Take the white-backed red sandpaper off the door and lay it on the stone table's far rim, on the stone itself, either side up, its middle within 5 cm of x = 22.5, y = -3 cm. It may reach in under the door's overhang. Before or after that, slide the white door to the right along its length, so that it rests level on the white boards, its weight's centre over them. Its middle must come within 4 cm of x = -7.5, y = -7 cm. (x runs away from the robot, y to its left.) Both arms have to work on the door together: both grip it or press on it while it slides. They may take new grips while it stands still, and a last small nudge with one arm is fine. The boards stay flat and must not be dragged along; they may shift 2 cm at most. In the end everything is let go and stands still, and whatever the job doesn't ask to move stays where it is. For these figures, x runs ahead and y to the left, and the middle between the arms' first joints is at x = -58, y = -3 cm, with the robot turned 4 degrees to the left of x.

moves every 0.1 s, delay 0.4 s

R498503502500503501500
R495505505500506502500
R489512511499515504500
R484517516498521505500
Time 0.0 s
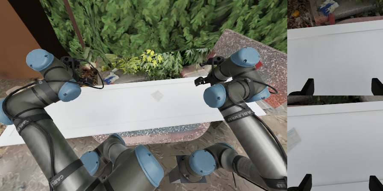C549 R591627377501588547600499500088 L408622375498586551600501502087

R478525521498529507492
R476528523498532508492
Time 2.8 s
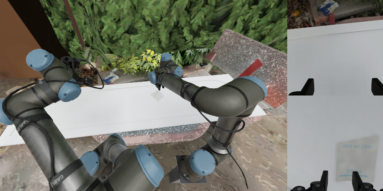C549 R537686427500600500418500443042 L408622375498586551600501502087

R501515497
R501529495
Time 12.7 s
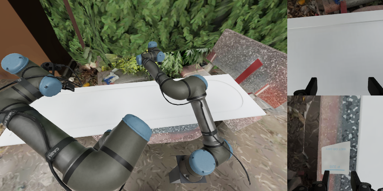C549 R519689481500600499511499401037 L378632372498590543600501504078

R570486457514502499500 L444516494495499500495
R573491456516503499500 L444516494495499499500
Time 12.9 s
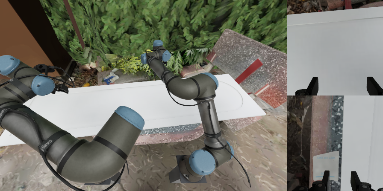C549 R529684473500600499511499401037 L367635371498592540600500504075

R575495454519503499505 L445517494495500500495
R576497455519503499505 L445517494495499500500
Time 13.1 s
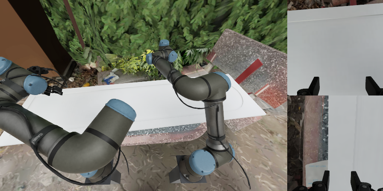C549 R540680466500600502510502401037 L357638370498593537600500505072

R576498455519503499507 L445517494496499500494
R576498455518503499500 L444516494495499499500
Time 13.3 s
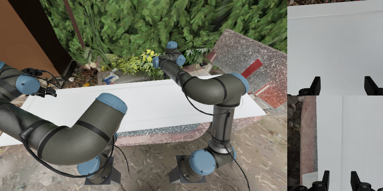C549 R553678458501599510509510401037 L347641369498594534600500505069

R576498455518503499500 L444516494495499499494
R576498455518503499500 L444517494495499500500
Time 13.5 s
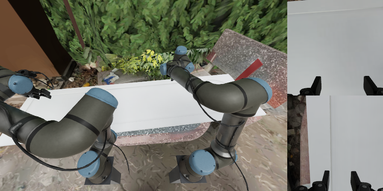C549 R567677449502598522507522403039 L337644368498595531600500505066

R576498455519503499500 L445518494495499500494
R575498454518503499500 L444517494495500500500
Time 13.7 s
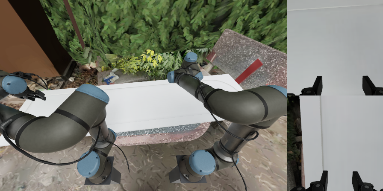C549 R581677441503594533505533406043 L327647367498596529600500506063

R575498454518503499506 L444516494495499499494
R575498454518503499506 L444517493496499499500
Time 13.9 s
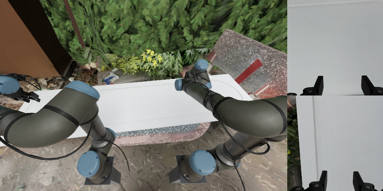C549 R595677432504590543504543410044 L317650366499597526600500507060

R576499454519503499509 L445518493495499499495
R576499454519503499500 L445518494495499500500
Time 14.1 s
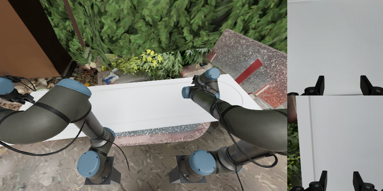C549 R609677424505584554502554416044 L307653365498597523600500507057

R576500454518503499505 L445517494495499500495
R576499453518503499500 L445517493495499499500
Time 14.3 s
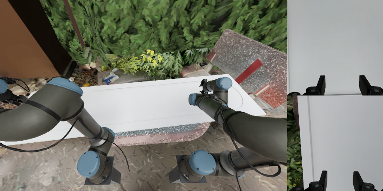C549 R622677416507578563501563422047 L296656364499598520600500508054

R576500453518503499500 L445517493495499499493
R575500453518503499500 L445518494495499499500
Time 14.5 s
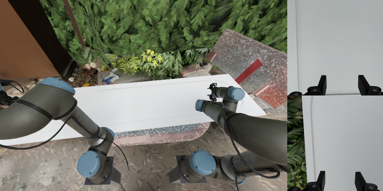C549 R636677407508569572500572430052 L286659363499599517600500508052

R576499454518503498500 L445519494496499499494
R576499453518503498500 L445518493495499499500
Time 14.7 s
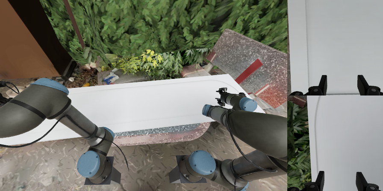C549 R650677399510561579499579439054 L276662362499599514600500509049

R576499453518503499506 L446521493495499499494
R576500452518503499506 L448524493495499500500
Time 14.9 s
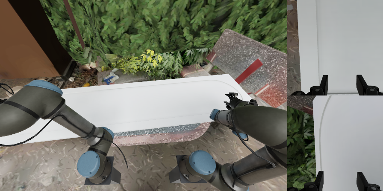C549 R664677390512551585498586449055 L266665361499599510600500509046

R572507456519504499508 L452532494495499500494
R568516459520504499500 L455537494496500500500
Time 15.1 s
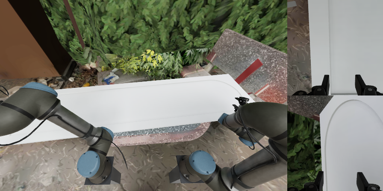C549 R678677382514541590498591459055 L256668360500600508600500510043

R553530470515503499500 L463543495
R543539478509501499500 L468545496
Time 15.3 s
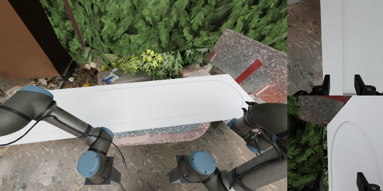C549 R692677373516530594498595470058 L246671359500600504599500510040

R525547490 L478541497
R517551496 L484535498
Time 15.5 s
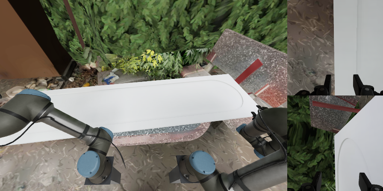C549 R705678365518518597498598482062 L237677358500600502599500511036

R507540500 L492525498
R504528501 L495518498
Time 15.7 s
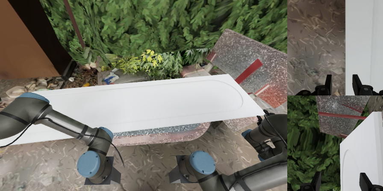C549 R715684360520509598498600492063 L231685357500600500599500511035

R501511501 L498509498
R501505500 L499505499
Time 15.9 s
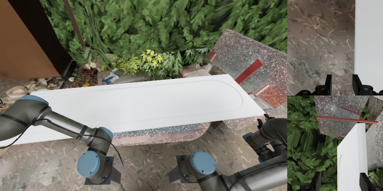C549 R719692358520507598499600493063 L227692357500600500599500511035

L499503499
hold
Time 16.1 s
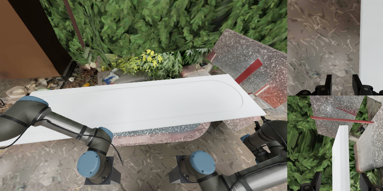C549 R721700358520507598498600493063 L225696357500600500599500511035

hold
hold
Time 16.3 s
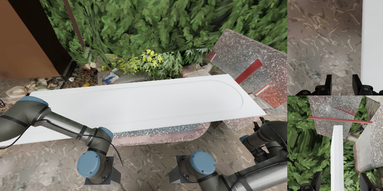C549 R721702358520507598498600493063 L225697357500600500599500511035

hold
hold
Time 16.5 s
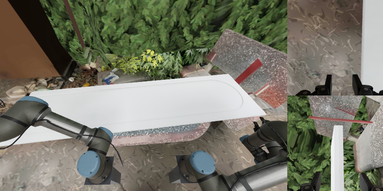C549 R721702358520507598498600493063 L225697357500600500599500511035

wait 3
R500500504 L502505500
R501500508 L505510500
R503501515500500500489 L505518501
R505501519500500501489 L504520501
R505502522500500501481 L502520502
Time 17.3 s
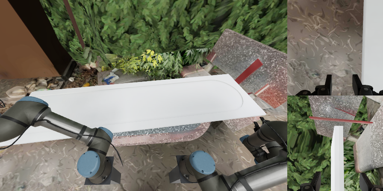C549 R721702358520507598499600493063 L225698356500600500599500511035

R505501522500500501492 L502517502
R505502522500500500485 L501506502
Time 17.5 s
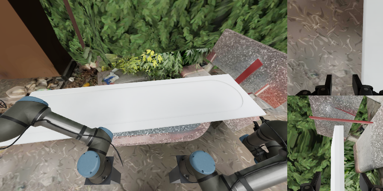C549 R721702360520507598499600493063 L226701356500600500599500511035

R505502523500500500492 L503504502
R504502518500500500489 L504500502
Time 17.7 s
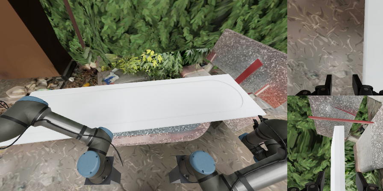C549 R722702364520507598499600493052 L226705356500600500599500511035

R503501514 L503498502
R501500507500500501491 L502496502
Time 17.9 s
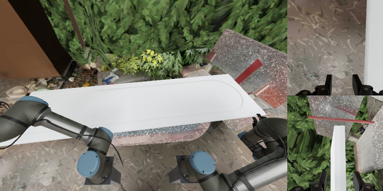C549 R723702368520507598498600493044 L226708356500600500599500511035

R500500504500500501494 L502497502
R500500501500500500492 L503497502
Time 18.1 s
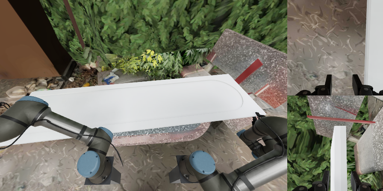C549 R724702372520507598499600493037 L227709356500600500599500511035

L503497502
L503496502
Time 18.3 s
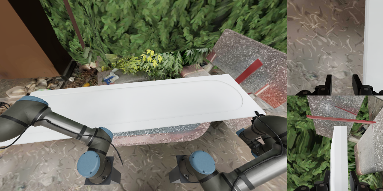C549 R724703374520507598499600493033 L228709356500600500599500511035

L504497502
L504497502
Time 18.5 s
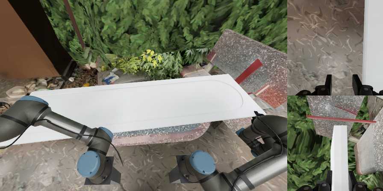C549 R724703374520507598498600493028 L228709356500600500599500511035

R500500501 L504497503
R500500501500500500494 L503498503
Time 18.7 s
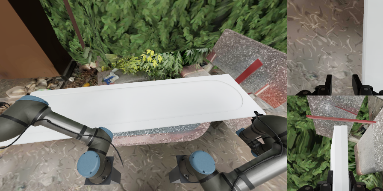C549 R724702374520507598499600493025 L228709356500600500599500511035

R500500501500500500494 L503498503
R500500500500500500492 L503498503
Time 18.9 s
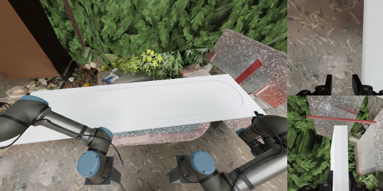C549 R724703374520507598499600493025 L228709356500600500599500511035

R500501500 L503498503
R500501501500501501493 L503498503
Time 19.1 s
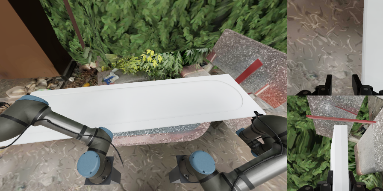C549 R724702374520507598499600493025 L228709356499600500599501511035

R500501501500501501493 L503498503
R500501501499500501480 L503498503
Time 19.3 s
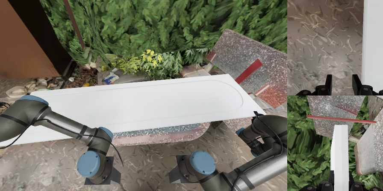C549 R724702374520507598499600493021 L228709356499600500599501511035

R500501500499500500480 L503498503
R500501500499500500480 L503498503
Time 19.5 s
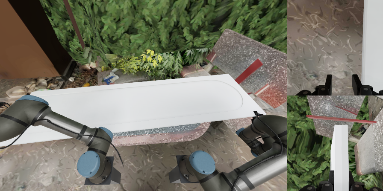C549 R724702374520507598499600494021 L228709356499600500599501511035

L503498503
L503498503
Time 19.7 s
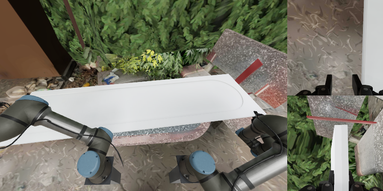C549 R724702375521506598499600494021 L228709356500600500599500511035

L503498503
L503498503
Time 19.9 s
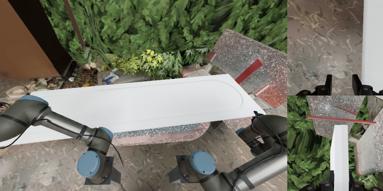C549 R724702375521507598499600493021 L228709356500600500599500511035

L503498503
L503498503
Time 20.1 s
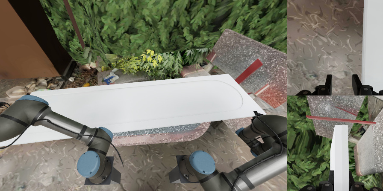C549 R724702375521507598499600493021 L228709356500600500599500511035

L503498503
L503498503
L503498503
L503498503
L503498503
L503498503
R501500500 L504498503
L504498503
R503500500 L506498503
R504499500 L507498504
R507499500 L509498504
R507499500 L509498505
R508499500 L510498505
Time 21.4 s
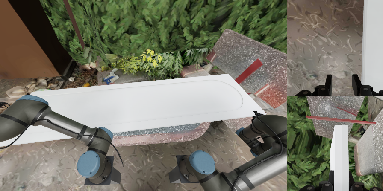C549 R725702375521507598499600493021 L228709356499600500599501511035

R508499500 L510498505
R508499499 L511498505
